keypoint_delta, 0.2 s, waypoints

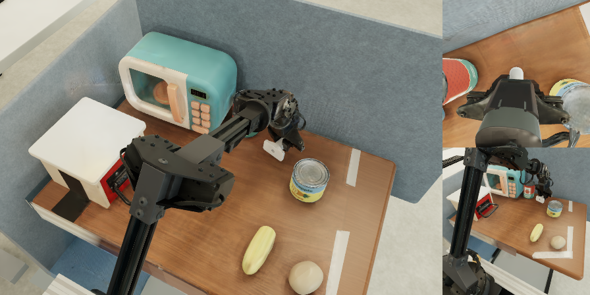R 119 551 450, 18 94 27, 71 7 -70, 19. Camera 596, 0 78 62, 100 0 0

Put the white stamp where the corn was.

R461496459508502484483499512
